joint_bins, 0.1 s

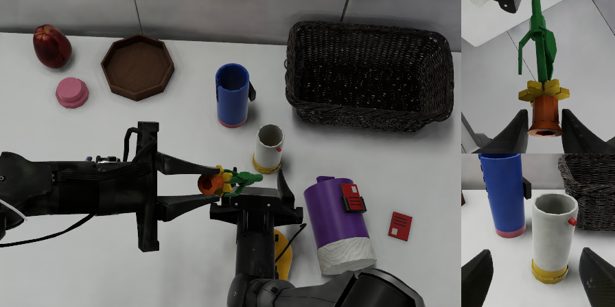R joints 61 123 -51 66 -65 -21, 361 -35 101, 96 2 -28, 3 -100 1, 69. L joints -22 72 -58 -72 52 -56, 248 29 347, 26 -90 -36, 86 5 50, 24. Camera 16 -16 951, 41 3 -91, 7 -100 0

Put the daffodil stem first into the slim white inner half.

127 133 122 137 128 126 179 128 128 128 128 128 128 35
